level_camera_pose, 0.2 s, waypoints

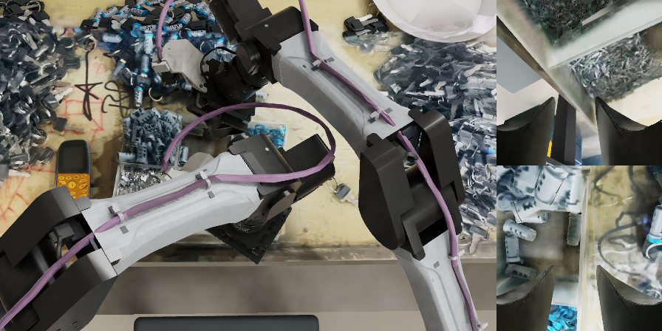R -15 824 405, -55 83 -8, 4 12 99, 40. L 50 830 218, -10 99 7, 53 -1 85, 41. Camera 862, 4 93 37, 100 -4 0
R496706351445583492504512599040 L512707304490599507553499585041

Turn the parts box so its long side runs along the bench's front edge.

L512707304490599507553499585043
